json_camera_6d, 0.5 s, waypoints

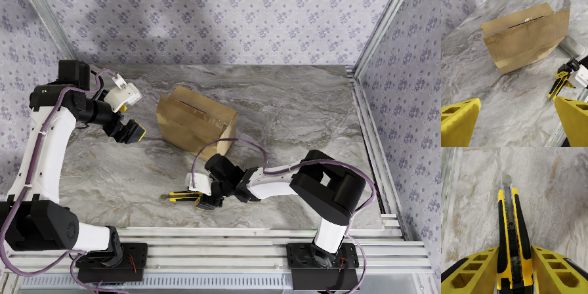R -68 155 950, -65 30 70, 9 -88 46, 38. L -242 -74 807, 48 7 88, 64 65 -40, 92. Camera 923, 0 -51 -86
{"right": {"position": [-0.068, 0.155, 0.950], "rotation": [-0.752, -0.366, -0.549, 0.091, -0.882, 0.463], "gripper": 0.038}, "left": {"position": [-0.242, -0.074, 0.807], "rotation": [0.602, -0.753, -0.266, 0.640, 0.654, -0.403], "gripper": 0.092}}

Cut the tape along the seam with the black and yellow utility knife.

{"right": {"position": [-0.071, 0.165, 0.956], "rotation": [-0.751, -0.377, -0.542, 0.089, -0.871, 0.483], "gripper": 0.058}, "left": {"position": [-0.242, -0.074, 0.806], "rotation": [0.602, -0.753, -0.267, 0.640, 0.654, -0.403], "gripper": 0.093}}
